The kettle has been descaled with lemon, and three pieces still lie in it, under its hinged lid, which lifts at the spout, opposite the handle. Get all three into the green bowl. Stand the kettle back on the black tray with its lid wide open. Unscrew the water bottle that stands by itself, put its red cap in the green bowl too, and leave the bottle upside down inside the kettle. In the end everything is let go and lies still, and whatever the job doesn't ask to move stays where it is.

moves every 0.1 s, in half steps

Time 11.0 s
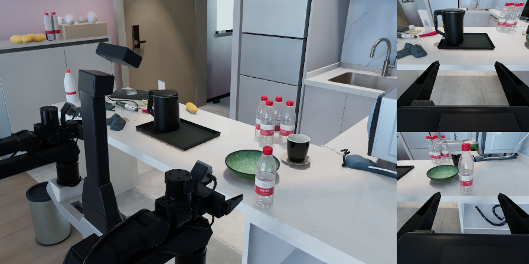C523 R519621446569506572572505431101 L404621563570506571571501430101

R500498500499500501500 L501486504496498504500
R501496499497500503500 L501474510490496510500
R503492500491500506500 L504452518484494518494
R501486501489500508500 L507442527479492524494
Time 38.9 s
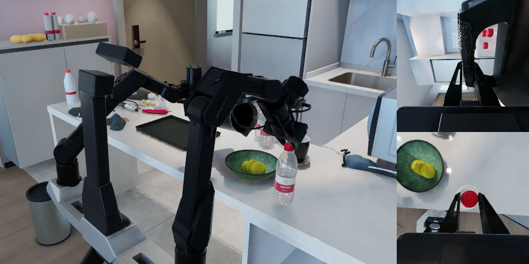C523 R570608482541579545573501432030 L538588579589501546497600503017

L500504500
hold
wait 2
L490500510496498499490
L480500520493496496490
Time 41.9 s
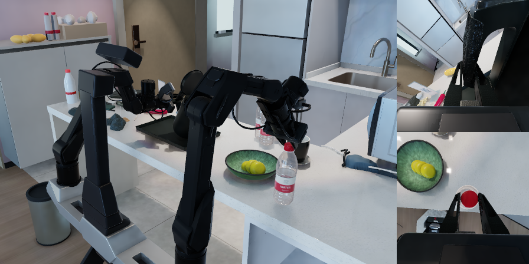C523 R570608482541579545573501432030 L484616635580503560546560435017

L469570545470498481490
L469576542469498483490
L472582539469500486490
L476584532470500490490
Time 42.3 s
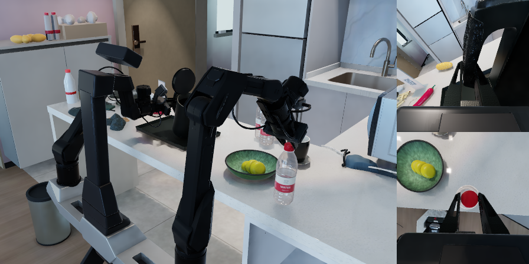C523 R570608482541579545573501432030 L479622642581500559554541427017

L483576523476498496490
L486574517479498498490
L489574514477500500490
L489574514477500500490
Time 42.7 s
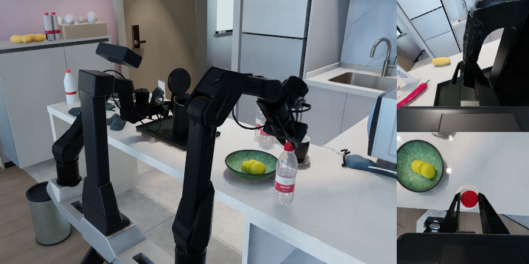C523 R570608482541579545573501432030 L477627646581498559557530424017

L490570510480500503490
L493564504483500506490
L494564503483500506490
L493566504483500506490
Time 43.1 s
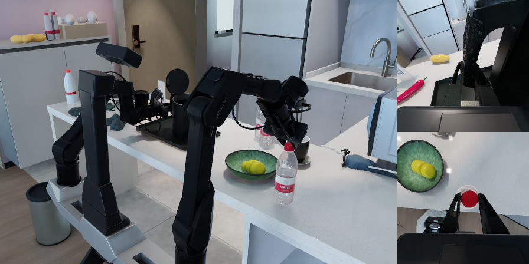C523 R570608482541579545573501432030 L476629647580498559558526423017

L493568504482500504490
L493568504482500504490
L494566503482500504490
L496562499484502507528
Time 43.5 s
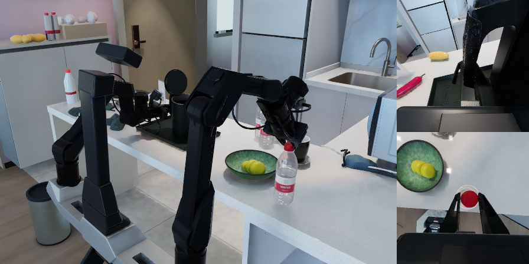C523 R570608482541579545573501432030 L475630648580498560559521422020

L497558497489502508528
L497562497486500511521
L497578494480500514500
L497582494480500514500
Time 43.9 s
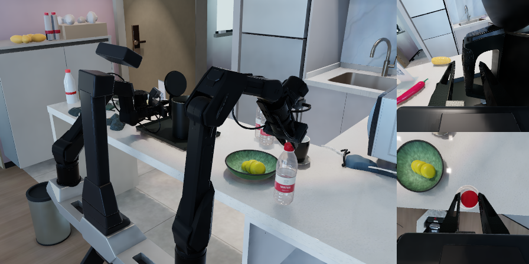C523 R570608482541579545573501432030 L474627649580494559559522422043

L497584494480500514500
L497566494484500510500
L497544497490500507500
L499522499496500504500
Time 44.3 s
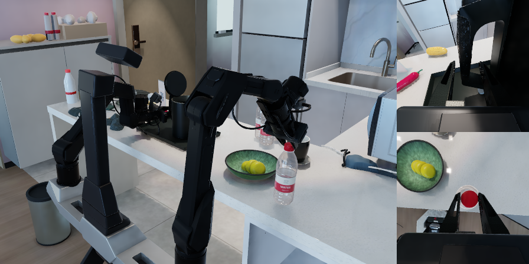C523 R570608482541579545573501432030 L474635649580502559558520421043

L499508499
hold
hold
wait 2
R499500501 L489498491497500500500
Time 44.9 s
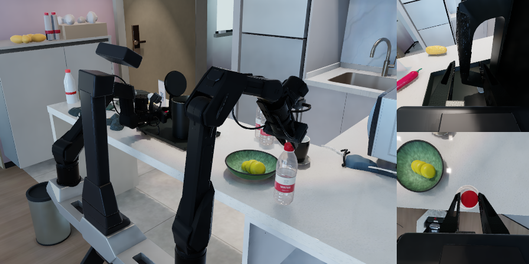C523 R570608482541579545573501432030 L474637648580503559558519421043

R496500501 L479496484496498501500
R492498503499502499490 L461486472496496504500
R489496503499504499490 L449472463496496504500
R482496507500504500490 L445462459497496503500
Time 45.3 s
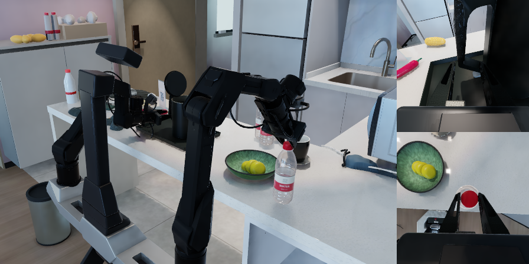C523 R569607483542579544572500431030 L467637642579510560558517420043

R477496506500506503490 L449454457499498501500
R473496507499506501490 L455450455499498501500
R472496506499506501490 L455446455
R473494507500506500490 L463450452500500500500
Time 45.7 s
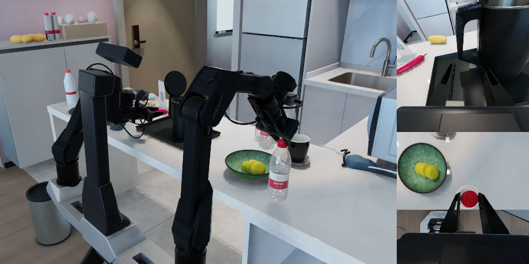C523 R565605484544579542568501427030 L459631632579513560558516420043

R472496506499506501490 L471456450499502501500
R472496506499506501490 L485464445496504501500
R470496507499506501490 L496470442494506497500
R473494507499506499490 L512480438493510496507
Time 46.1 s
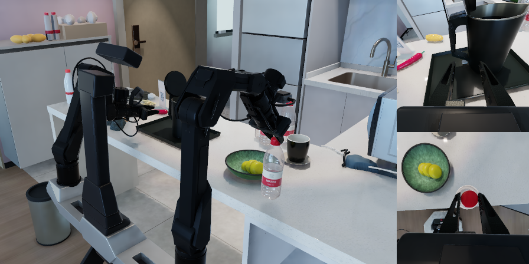C523 R560604485546579539564501423030 L456626622580516557556513418045

R473494507499506499490 L522490436490512496507
R473494507500506500490 L530496434489514497508
R473494507499506501490 L533500431489516497505
R473494507499506501490 L534502432490516496507
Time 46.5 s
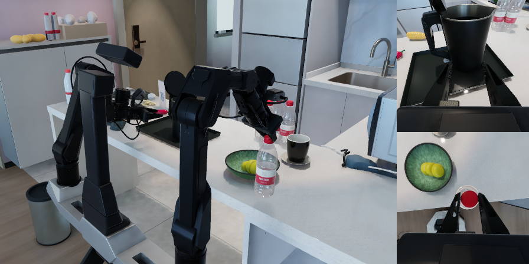C523 R555603486548580537560501420030 L461627609586518547547504412054

R475492508499506499490 L534504432492514497505
R476492510499506499490 L534504432494514500507
R476492510499506499490 L534502432494516500505
R477494511500506500490 L533502434497516500507
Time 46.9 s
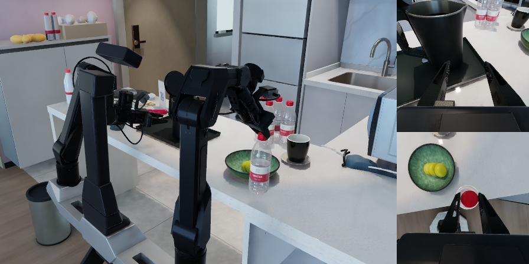C523 R551601488550579534555501417030 L468628596591520537538500407063

R477496511499504501490 L533502434499514501505
R477498511497504500490 L534504432499514501507
R477498511497506500490 L534502432500516500505
R477498514 L534506432499516501506
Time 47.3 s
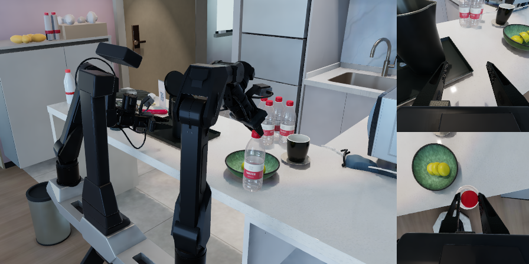C523 R546600490551580532552501415030 L474629583594521528528500404071

R477498514499504499490 L534506432499514501500
R480498514497506497490 L534504432500514500507
R479500513 L534506432500516500505
R479500515497502500490 L536508434500516500507
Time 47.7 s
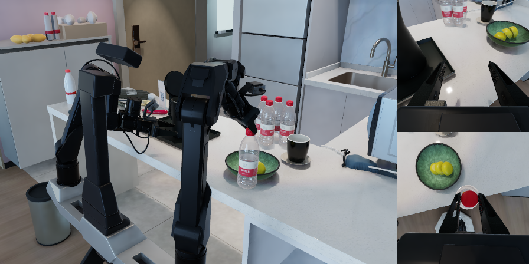C523 R542600493553579531549501413030 L480630570596523518518500402079

R479500515497504500490 L537506435500514500505
R482500515 L539504434500514497506
R482500515496504499490 L537504432500516497500
R482500515 L537508432500516497500
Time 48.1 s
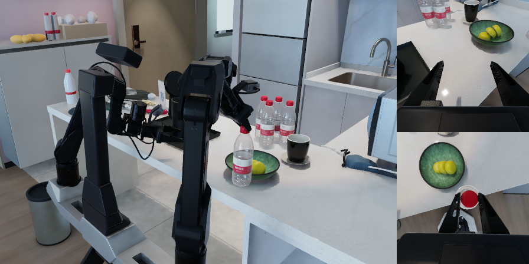C523 R538599496553580529547501412030 L487631557597522508508500400085

R480500517499502499490 L536506434500514497500
R480502517499504499490 L536508434500514497500
R482500515 L537506432500516497500
R482502515496502499490 L539506434500516497505
